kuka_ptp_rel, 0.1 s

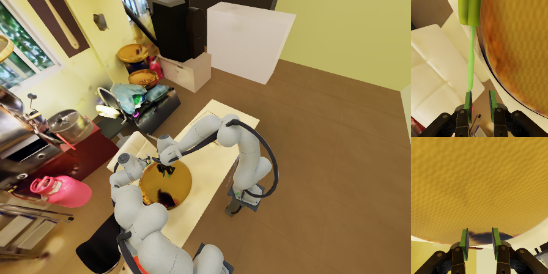R joints -25 28 44 -119 9 138 81, 528 -25 105, -15 39 -91, -94 -33 1, 38. L joints 3 52 -27 -79 25 141 90, 761 27 81, 24 -15 -96, -84 46 -28, 29. Camera 63 148 1184, 31 -48 -82, -85 -53 0

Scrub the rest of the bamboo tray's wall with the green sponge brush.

R: PTP_REL {A1 -0.03, A2 -0.02, A3 0.06, A4 -0.08, A5 -0.03, A6 0.09, A7 0.10}
R: GRIP(37.8)
L: PTP_REL {A1 -0.16, A2 0.47, A3 -0.21, A4 0.53, A5 0.05, A6 0.07, A7 0.93}
L: GRIP(28.7)
